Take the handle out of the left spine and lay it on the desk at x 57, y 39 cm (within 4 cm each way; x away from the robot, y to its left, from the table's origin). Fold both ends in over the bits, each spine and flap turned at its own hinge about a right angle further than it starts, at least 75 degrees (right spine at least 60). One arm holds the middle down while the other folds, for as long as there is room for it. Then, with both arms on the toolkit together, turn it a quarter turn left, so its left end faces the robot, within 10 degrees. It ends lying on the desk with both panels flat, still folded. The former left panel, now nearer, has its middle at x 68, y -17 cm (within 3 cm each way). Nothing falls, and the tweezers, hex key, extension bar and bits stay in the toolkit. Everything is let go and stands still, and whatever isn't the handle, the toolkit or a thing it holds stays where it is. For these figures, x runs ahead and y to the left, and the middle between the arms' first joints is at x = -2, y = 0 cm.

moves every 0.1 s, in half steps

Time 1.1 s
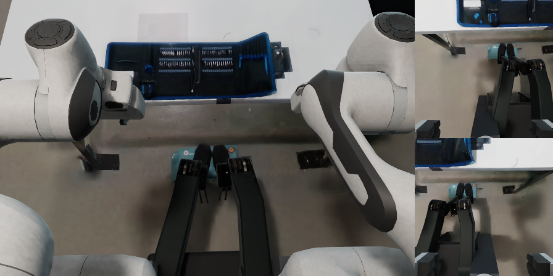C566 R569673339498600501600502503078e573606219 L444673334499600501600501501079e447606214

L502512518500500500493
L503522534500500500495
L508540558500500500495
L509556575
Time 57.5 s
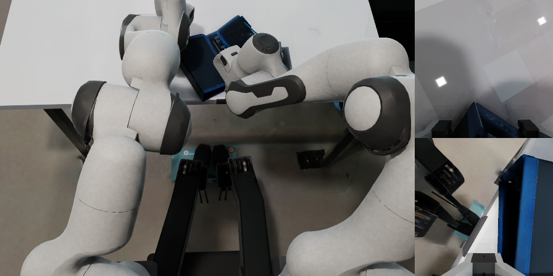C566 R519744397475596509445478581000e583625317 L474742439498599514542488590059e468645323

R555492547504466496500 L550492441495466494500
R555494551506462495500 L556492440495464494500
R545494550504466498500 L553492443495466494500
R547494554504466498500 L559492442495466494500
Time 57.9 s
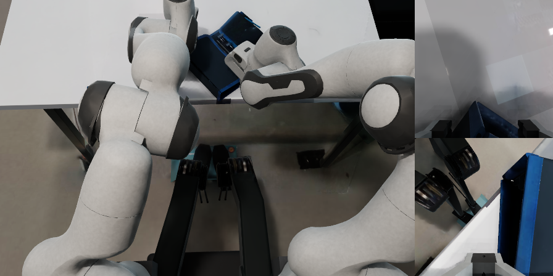C566 R530744401477597507432479571000e589626316 L479742435497599512527489596059e471643321

R550494557506462497500 L564492439497464494500
R542494554504466500500 L563492444497468494500
R542494558504466500500 L571492441497466494500
R544494562506462499500 L575492442497464492500
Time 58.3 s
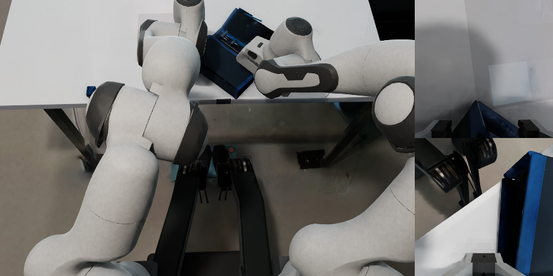C566 R543744407479598504419480555000e596629317 L487742430497599511506489599059e476641318

R534494559506466499500 L571492445497468492500
R534496563506464501500 L577492446497466492500
R535496567506462501500 L583492446497464492500
R526496562504466502500 L579490448497468492500
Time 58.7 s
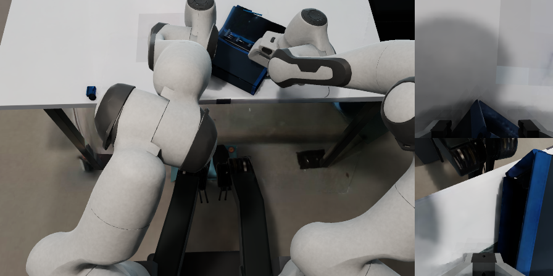C566 R555743414480598504410480539000e601633317 L495742427497599511487489599059e480641315

R529496566504464502500 L587490449497466492500
R529496570504462502500 L593490449497464492500
R516496563504468502500 L584490454497470492500
R514498565504468502500 L588490457497470492500
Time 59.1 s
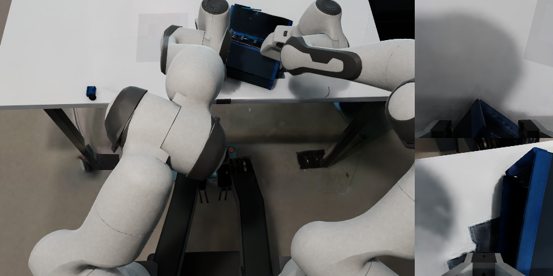C566 R565743421481598503404480522000e605638319 L504742423497599510469490594059e484640313

R508498562504468504500 L587490461497472492500
R502498558502470504500 L583490466497474494500
R497498553502472504500 L581492470499478494500
R491500547502476504500 L576492476499482494500
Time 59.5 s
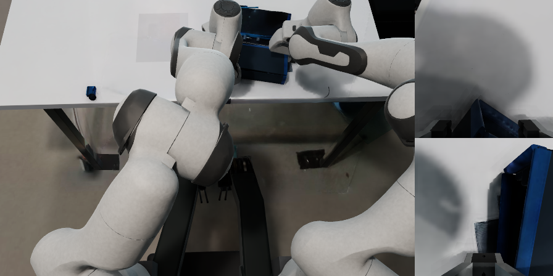C566 R572743429481598504402481507000e606644321 L512742419497600508455491589059e488640311

R484500540500480504500 L569492483501486494500
R479500532498484504500 L561492488502488496500
R472500527498486502500 L556492493502492496500
R470500523498488502500 L552492495502494496500
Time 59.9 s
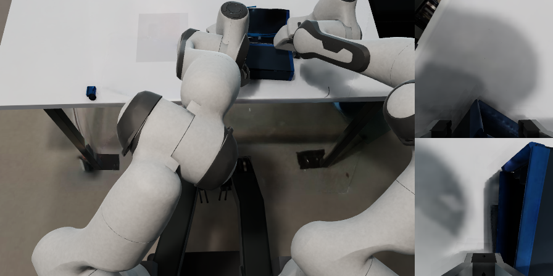C566 R575743432480598504402480500000e607647322 L517741417498600508448492585059e489640309

R470500521498488502500 L550492497502494496500
R470500521498488500500 L550494499504494498500
R472500521496488500500 L552494501504494498500
R470502517496490500500 L548494501
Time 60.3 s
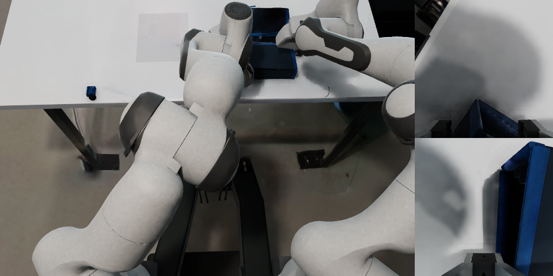C566 R577743435480598504402480495000e607649323 L519741416498600508445493583059e490641309

R465502513496492500500 L543494504
R461502510496496500500 L537494504
R458502506496496500500 L535494505
R458502504494496501500 L533494505
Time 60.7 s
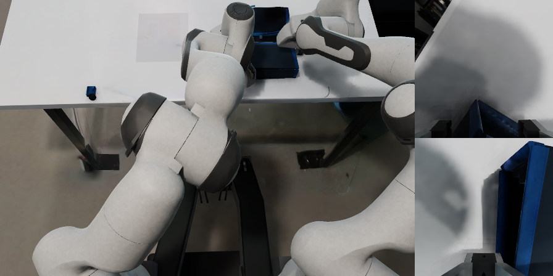C566 R578743435480598504402480494000e607650324 L520741416498600508444493583059e491641309

R458502504494496501500 L533494505
R458502504494496501500 L533494505
R458502504496496502500 L533494505
R458502504 L533494505
R469500507 L526494503
R479500508 L519494504
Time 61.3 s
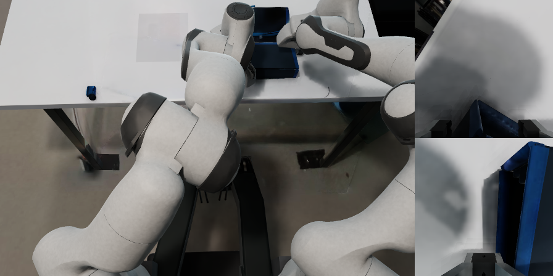C566 R578743435480598504402480494000e607650324 L520741416498600508444493582059e491641309

R487500509 L510494501
R497500508 L502496500
R505498508 L493492493
R515494509 L485490485
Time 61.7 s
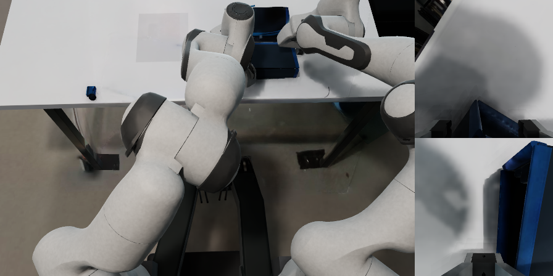C566 R578743436480598504402480492000e607650324 L520741416498600508444493582059e491641309

R519478508 L478474480
R523464506 L471458473
R519424506 L471416469
R516388502 L470378465
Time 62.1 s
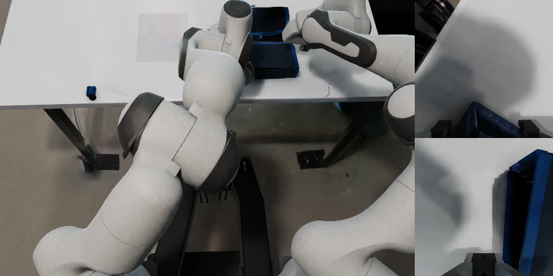C566 R582738438479598505402479492000e608649323 L518736416499600509443492582059e490637307

R512374499494500501500 L474368464
R509372493494500499500 L474374460
R505408489494500497500 L474416464498506502500
R499444488494500497500 L477458468496506504500
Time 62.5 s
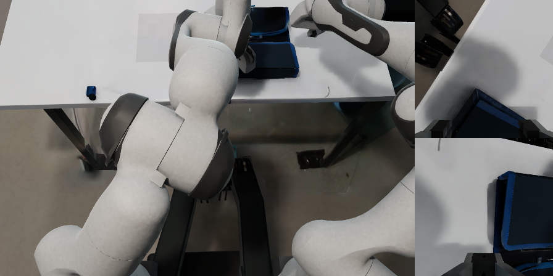C566 R584722439479598505402479493000e608644320 L517719414502600510442493581059e486628302

R497474488494500499500 L479490474497506506500
R493490489492500501500 L482504478499506508500
R493494489492500501500 L482504482499506508500
R493494489494500501500 L484500483501506506500
